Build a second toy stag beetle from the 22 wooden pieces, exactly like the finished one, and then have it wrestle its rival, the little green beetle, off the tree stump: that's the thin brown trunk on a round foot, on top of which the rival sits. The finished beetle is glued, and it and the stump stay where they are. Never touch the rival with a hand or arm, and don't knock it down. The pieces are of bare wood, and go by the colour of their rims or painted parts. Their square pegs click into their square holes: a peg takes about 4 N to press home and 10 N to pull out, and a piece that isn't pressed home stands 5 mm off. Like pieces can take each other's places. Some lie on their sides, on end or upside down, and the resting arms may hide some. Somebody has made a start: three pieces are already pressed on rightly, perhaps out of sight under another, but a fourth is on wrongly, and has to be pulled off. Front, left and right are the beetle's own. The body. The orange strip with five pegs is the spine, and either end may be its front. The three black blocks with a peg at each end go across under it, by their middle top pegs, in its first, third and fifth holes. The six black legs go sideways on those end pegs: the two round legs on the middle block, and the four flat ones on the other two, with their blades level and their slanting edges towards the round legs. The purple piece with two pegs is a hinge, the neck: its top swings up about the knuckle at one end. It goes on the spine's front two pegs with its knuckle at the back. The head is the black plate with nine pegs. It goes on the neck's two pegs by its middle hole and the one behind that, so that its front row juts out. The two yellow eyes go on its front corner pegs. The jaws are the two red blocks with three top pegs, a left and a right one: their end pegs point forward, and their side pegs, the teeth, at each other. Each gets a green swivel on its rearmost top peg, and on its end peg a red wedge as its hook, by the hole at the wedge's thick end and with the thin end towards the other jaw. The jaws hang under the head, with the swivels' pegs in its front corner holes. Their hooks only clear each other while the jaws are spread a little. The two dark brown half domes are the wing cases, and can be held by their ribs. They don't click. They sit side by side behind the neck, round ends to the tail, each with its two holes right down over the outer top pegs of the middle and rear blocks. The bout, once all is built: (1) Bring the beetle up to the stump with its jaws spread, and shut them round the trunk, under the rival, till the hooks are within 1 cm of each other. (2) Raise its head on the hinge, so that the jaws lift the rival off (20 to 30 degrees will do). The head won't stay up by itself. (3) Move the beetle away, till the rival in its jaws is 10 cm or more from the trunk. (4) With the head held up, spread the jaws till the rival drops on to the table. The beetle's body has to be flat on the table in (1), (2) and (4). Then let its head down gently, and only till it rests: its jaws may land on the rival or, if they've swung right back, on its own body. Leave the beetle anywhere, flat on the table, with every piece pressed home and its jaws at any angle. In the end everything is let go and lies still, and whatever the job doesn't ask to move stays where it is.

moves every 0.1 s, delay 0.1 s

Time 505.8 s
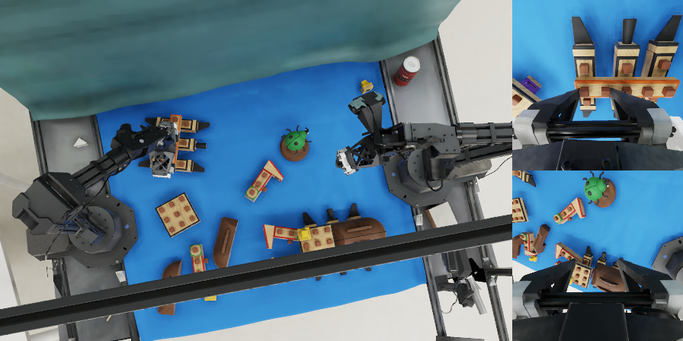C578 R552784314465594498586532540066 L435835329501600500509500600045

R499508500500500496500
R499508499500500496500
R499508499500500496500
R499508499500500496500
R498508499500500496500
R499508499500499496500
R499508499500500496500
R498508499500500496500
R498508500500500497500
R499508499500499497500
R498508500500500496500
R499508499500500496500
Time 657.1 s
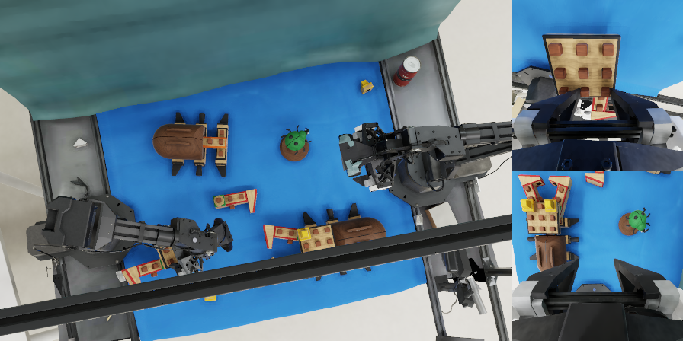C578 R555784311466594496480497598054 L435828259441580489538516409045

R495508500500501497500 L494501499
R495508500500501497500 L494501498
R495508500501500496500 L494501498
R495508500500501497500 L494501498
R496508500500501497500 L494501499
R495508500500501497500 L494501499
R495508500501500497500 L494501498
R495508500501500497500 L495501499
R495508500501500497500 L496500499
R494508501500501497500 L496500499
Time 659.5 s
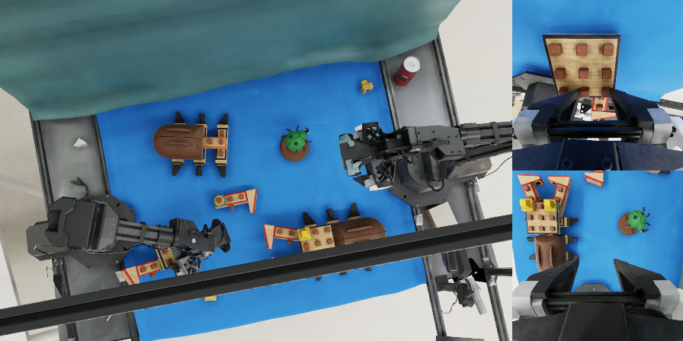C578 R555784311466594497480496598054 L434832258442580489538516409045

R494508499500501497500 L500500500500500500490
R495508499500500497500
R494507500500501497500 L500499500
R495508500500501497500 L500499499
R494508500500501497500 L501498499
R494507500500501497500 L501498499
R495508500501501497500 L501498500500500500514
R494508499501500497500 L500498500500500500509
R495509500500501496500 L500498499500500500508
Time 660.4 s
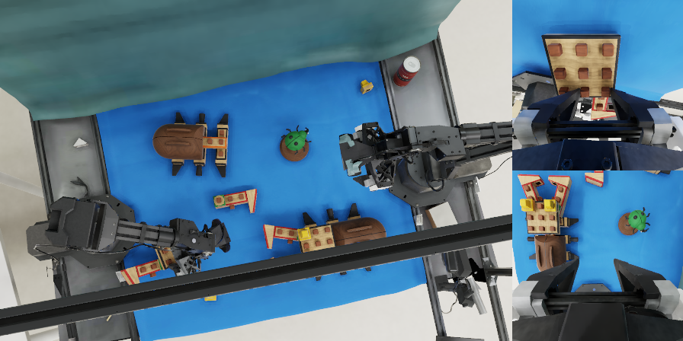C578 R555784311466594497480496598054 L433832258441580489538516409050

R495508500500501497500
R495508499500500497500
R494508499500500497500
R495507500500501497500
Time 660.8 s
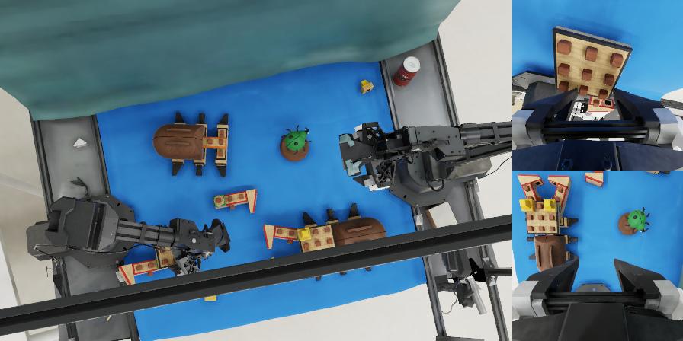C578 R555784311466594497480496598054 L433832258441580489538516409055

R495509500500501496500
R495508500501501497500
R495508500501501497500
R494508501500501497500 L506491500
R495507500500500497500 L512482501
R494508499500500497500 L517477503496505499500
R495508500500501497500 L518477505493510498500
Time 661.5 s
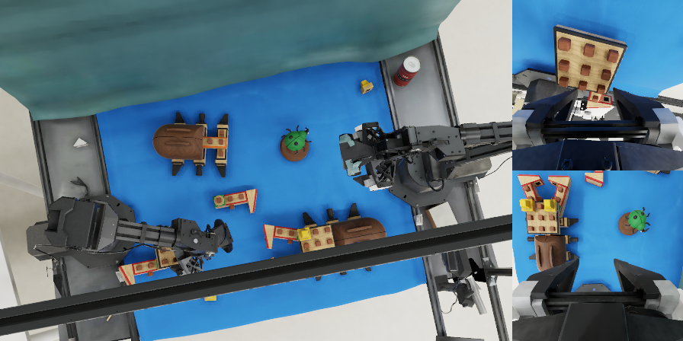C578 R555784311466594497480496598054 L436829258441580489537515408055

R494508500501501497500 L518485505486520497500
R495508500501501497500 L516493505480528496500
R495508499500500497500 L515500505477534496500
R495508500500501496500 L515503505476535496500
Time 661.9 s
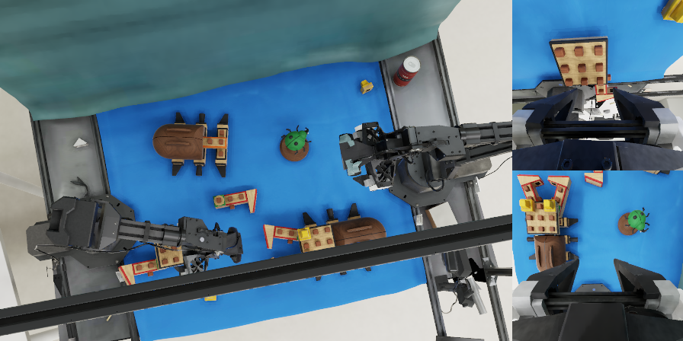C578 R555784311466594497480496598054 L442823259442581490510495401055

R495508500500501496500 L515504505475535497500
R495508499500500497500 L514505505475536497500
R495508500500500497500 L514505505475535497500
R494508500500501497500 L514505504476535496500
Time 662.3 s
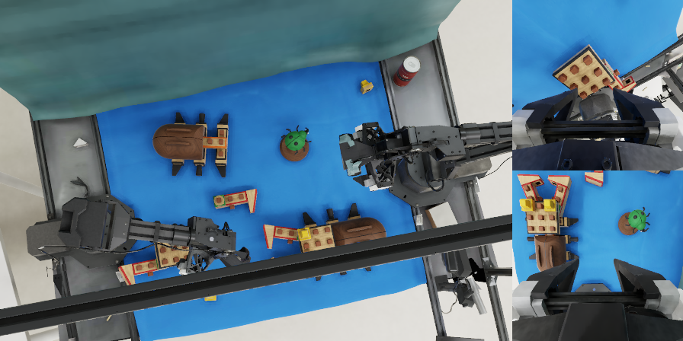C578 R555784311467594497480496598054 L447824260442581491465465413055

R494508500500501497500 L512505505478531497500
R494507500501501497500 L510506504479529498500
R494508500501501497500 L507508504483524498500
R495508500500501497500 L505510503485520498500
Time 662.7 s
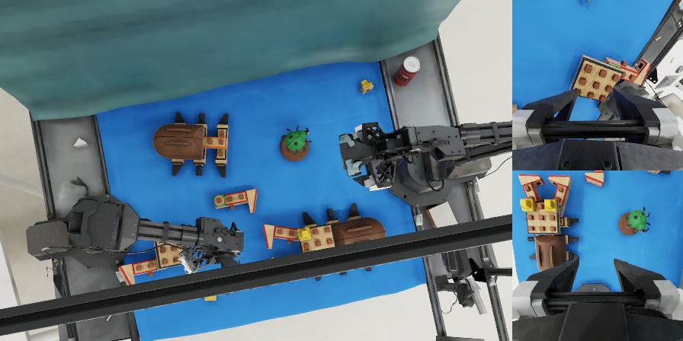C578 R555784311466594497480496598054 L451826261441581491435447446055

R494507499500500497500 L498515502491511499500
R495508500500501497500 L492520501496504500500
R495508500500501497500 L491515501
R495508499500501497500 L493509501
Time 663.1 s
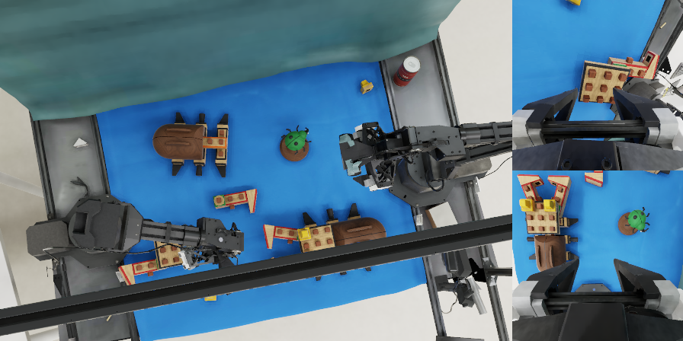C578 R555784311466594497480496598054 L451830262442581491427444460055

R495508499500500497500 L496505501
R494507500 L497504501
R494508500500501497500 L497504501
R495508500501501497500 L497504500
R495507500501500497500 L496503500
R495509501501500496500 L497503501
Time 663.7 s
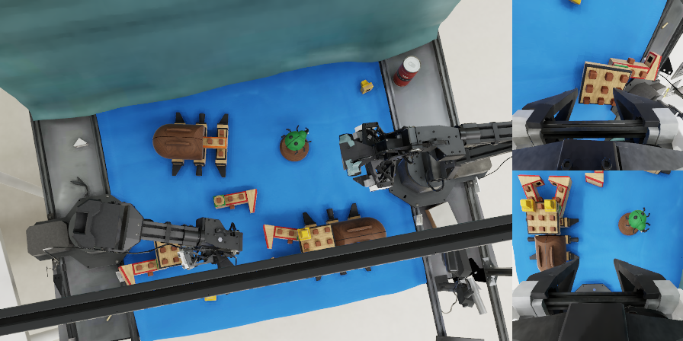C578 R555784311466594497480496598054 L451831262442581491427444460055

R495508500500501497500 L497504501
R494508500500501497500 L497503500
R495508499500500497500 L497503500
R495508499500500497500 L496503501
R494507500500501497500 L496503501
R495507499500501497500 L496503501
R496508500500500496500 L498502501
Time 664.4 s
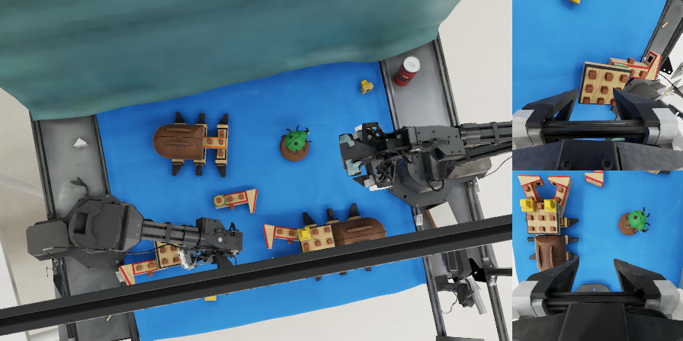C578 R555784311466594497480497598054 L450831262442581491427444461055

R495508500500501497500 L498501501
R495508500501501497500
R495508500501501497500 L499502501
R495507500500501497500 L499502501
R494507499500500497500
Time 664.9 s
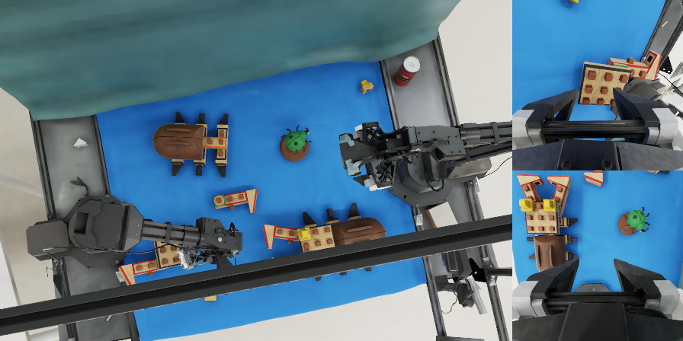C578 R555784311466594497480496598054 L450832262441581491428443461055

R494508499500501497500
R494507499500500497500 L499501501
R495507500500501497500
R494507500
R495508499500501497500
R494508500500501497500 L502486503500501492500
R495509500501501496500 L505472506501501484500
R495508500501500497500 L507452510503502473500
R495508499500500497500 L508443512503502468500
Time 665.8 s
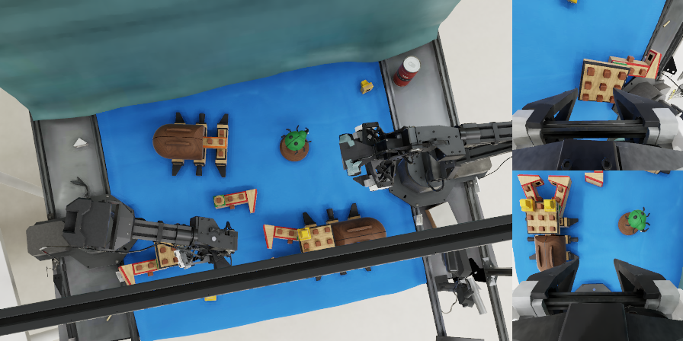C578 R555784311466594497480496598054 L451827262450586492422451462055

R495508499500500497500 L504438513503502463500
R495508499500501497500 L500436515504502462500
R495509500500501496500 L497441514504502464500
R495508499500500497500 L494446513503501467500
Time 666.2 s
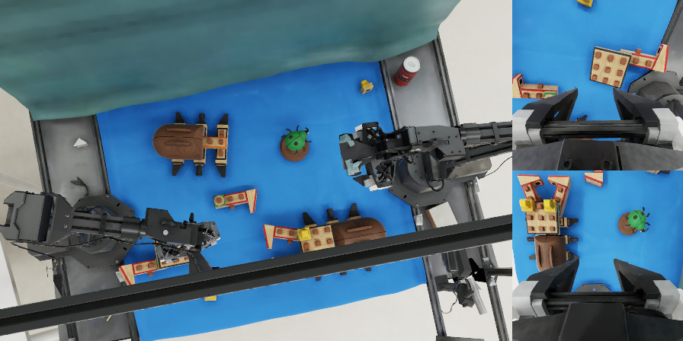C578 R555784311466594497480496598054 L451806267490599497408490463055

R495508500500500497500 L493456513503500472500
R495508499501500497500 L492462512503499476500
R495508500501501496500 L494470510503499480500
R495508500501501497500 L495476508502499484500
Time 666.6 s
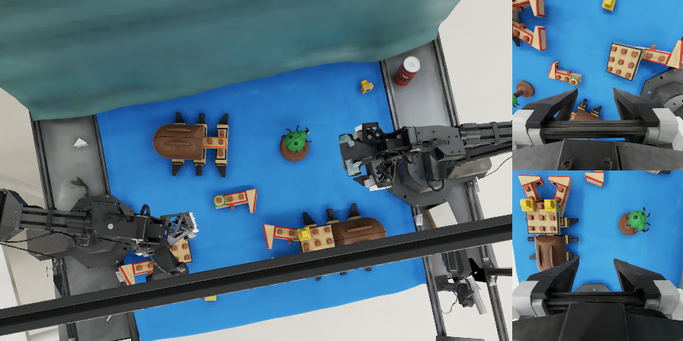C578 R555784311466594497480496598054 L448790270523597500409521464055

R495508500500501497500 L499486505501499490500
R495508500500501497500 L501494504501499495500
R494507499500500497500 L503499502
R495509499500500496500 L504500502
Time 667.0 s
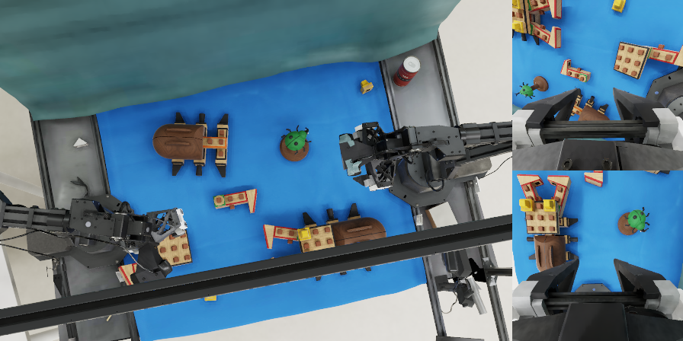C578 R555784311466594497480496598054 L446786272533594501412532465055

R495509499500500496500 L504500501
R494507499500500497500 L503501501
R495508501501501497500 L504500502
R494508500501501497500 L504500501
R494508499501500497500 L503500501
R495508500500500497500 L504500501
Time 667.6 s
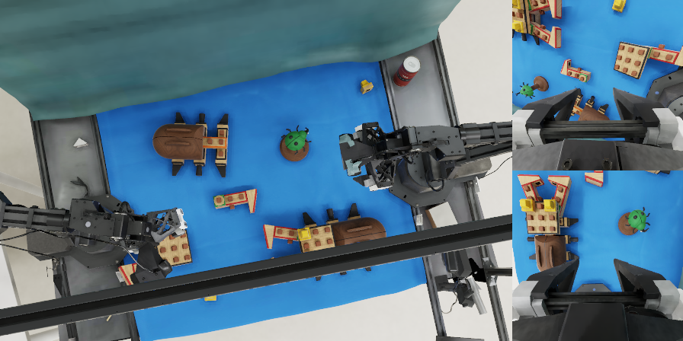C578 R555784311466594497480496598054 L446786272534594501412532465055

R494507499500500497500 L504500501
R495507500500501497500 L504499501
R494508500501501497500 L504500501
R495508500500500497500 L504500501
R495508499500500497500 L504500502
R494508500500501497500 L504500501
R495507501501501497500 L504500501
R495507500500501497500 L504500501
R495508500500501496500 L503500501
R495507500501501497500 L504500501
R495507500501500497500 L504501501
R494508500500500497500 L503500500
R495508500500500497500 L504500501
R495507500500501497500 L504499501
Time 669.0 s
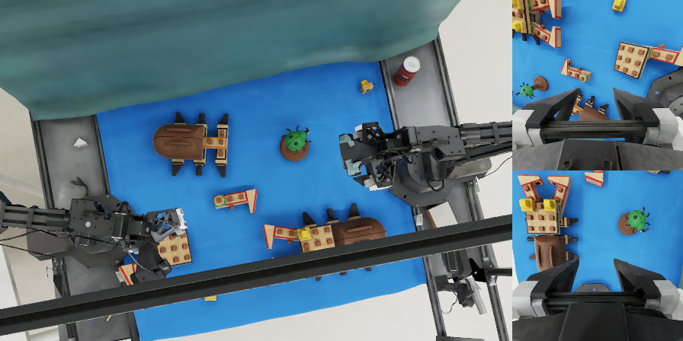C578 R555784311466594497480496598054 L446786272534594501412532465055

R495508500500501497500 L504501501
R494507500500501497500 L503500502
R495508500501501497500 L505508500497491505500
R494508500501501497500 L507514500494483509500
R495508500500501497500 L509523501492473514500
R495508500500501497500 L509527501492468517500
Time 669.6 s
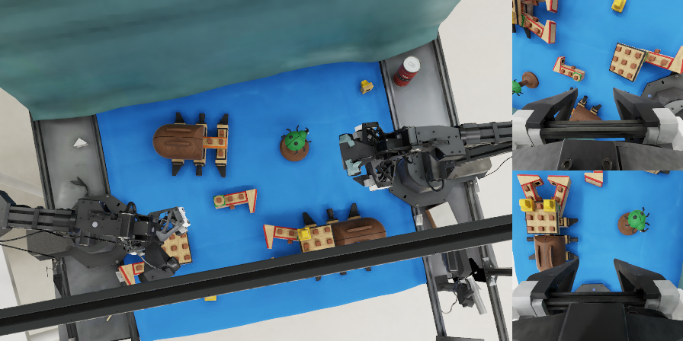C578 R555784311466594497480496598054 L446790272526597501415523453055

R495508499500501497500 L509531501493463519500
R495507500500500497500 L507533501494461521500
R495507500500501497500 L506534500496459521500
R495507499500501497500 L505534500498459521500
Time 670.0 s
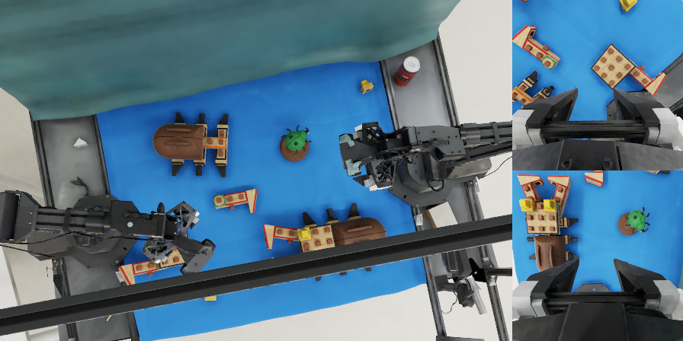C578 R555784311466594497480496598054 L447801271501600499443499418054

R495508500500501497500 L503533500501460521500
R495507500500501497500 L501532501502461521500
R495508499500501497500 L500529501504465520500
R495508500500501497500 L499527502505468518500
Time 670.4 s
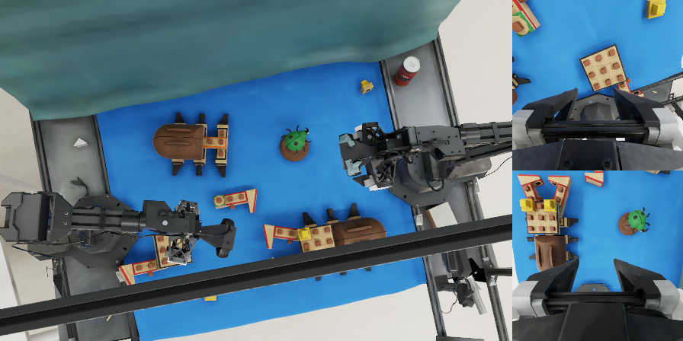C578 R555784311466594497480496598054 L446814271476597494490491401054

R495508500500500497500 L498526501505475515500
R495508501500501496500 L496526500505481512500
R494508500501501497500 L493526499503489507500
R495508500501501497500 L492526499502495503500
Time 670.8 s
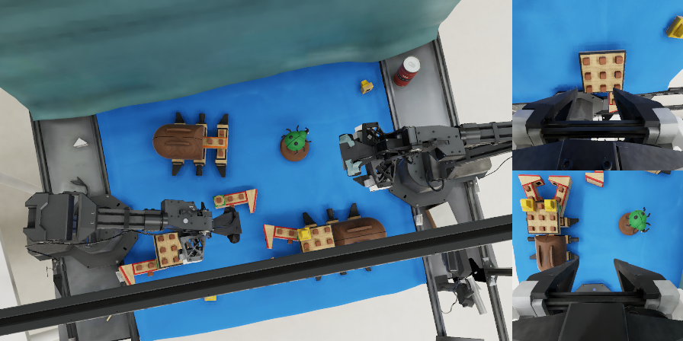C578 R555784311467594496480497598054 L444822270461591490520497402054

R495508500501500497500 L495517500
R495508500500501497500 L498508500
R494508500500501497500 L499503500
R495508499500501497500 L499503501
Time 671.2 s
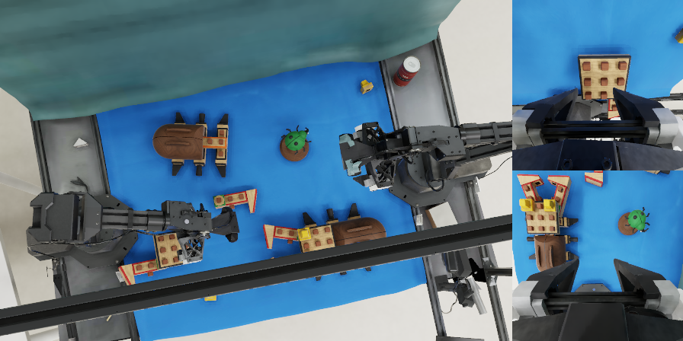C578 R555784311466594497480496598054 L442827270460591489522498403054

R495508499500501497500
R495508499500500497500
R495508500500501496500
R495508500500501497500
R494508500501501497500
R495508499500500497500
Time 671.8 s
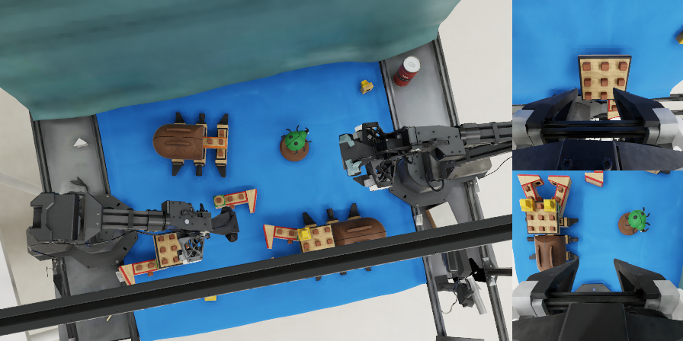C578 R555784311466594497480496598054 L442828270459591489523499403054

R495507499500500497500
R494508500500501497500
R495508500500501497500
R495507500500501497500
R495507500501500497500
R495508500500500496500
R495508500500501497500
R495508500501500497500
R494508500501501497500
R495508500500501497500
R495508501500501497500
R495507500500501497500
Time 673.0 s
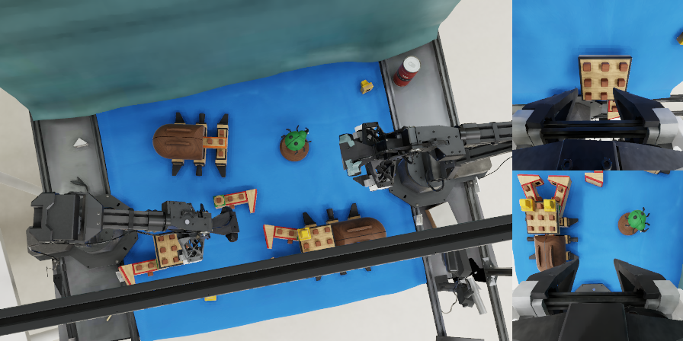C578 R555784311466594497480496598054 L442828270459591489523499403054

R495508500500501497500
R495508500501500497500
R495508500501500497500
R495508500500501497500
R495507500500501497500
R495508501501501496500
R495507500500501497500
R495508499500500497500
R494507500501501497500
R494507500500501497500
R494507500500501497500
R494508500500501497500
R494508500501500497500
R495508500500501497500
R494507500
R495508501500501497500
R495508499501500497500
R495508500501500497500
R494508500500501497500
R494508499500501497500
R495508500500501497500
R494508500500501497500
R494508500500501497500
R495508500500501497500
R495507499500501497500
R495508500501500496500
R495507500500501497500
R494508500500501497500
R494508501501501497500
R495507500501500497500
R494507499
R494507499500501497500
R495507499500501497500
R495508500500501497500 L496498501501501498500
R495508500500501497500 L491496501502502498500
R494508500500501497500 L491501500502502499500
R495508500500501497500 L494506499
R495507500501500497500 L496508499500501501500
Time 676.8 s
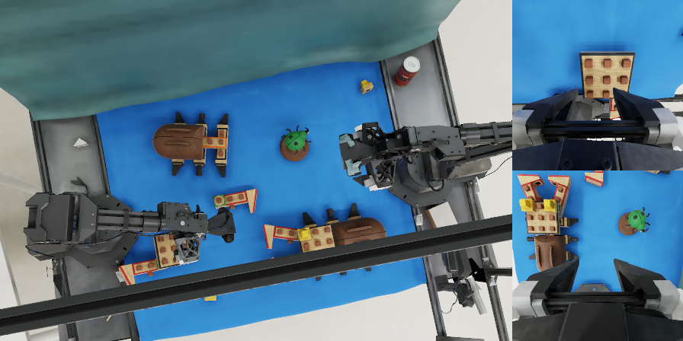C578 R555784311466594497480496598054 L440828270460591491522500402054

R495508499500500497500 L497508499
R495509500500501496500 L496509498
R494507500500501497500 L496509498
R495509500500501496500 L496508498
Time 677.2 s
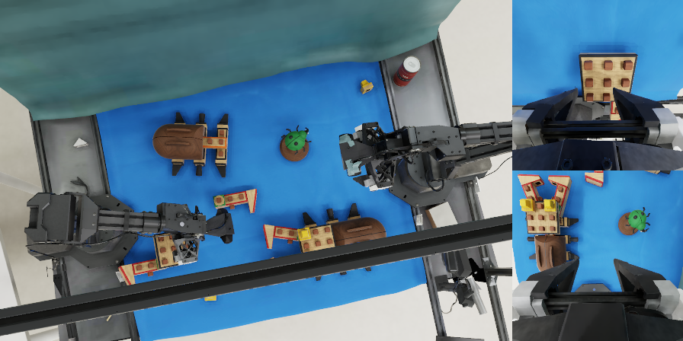C578 R555784311466594497480496598054 L439830270460591492521501402054

R495508500500500497500 L496509499
R495508500501501497500 L496509498
R494508500501501497500 L497506499
R495508500500500497500 L497504499
